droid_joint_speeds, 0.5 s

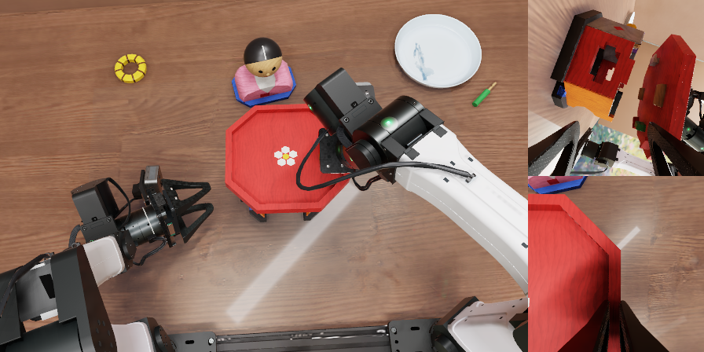R joints 35 91 78 -63 11 35, 301 -83 172, 35 -3 -94, -3 -100 2, 10. L joints 16 89 18 15 77 -51, 255 155 99, 40 -90 -16, 33 -2 94, 59. Camera 30 52 850, 33 0 -94, -6 -100 -2

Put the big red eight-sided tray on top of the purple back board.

[-0.01, 0.00, -0.11, 0.11, -0.01, -0.01, 1.00, 0.00, 0.00, 0.00, -0.01, 0.00, 0.01, 0.35]
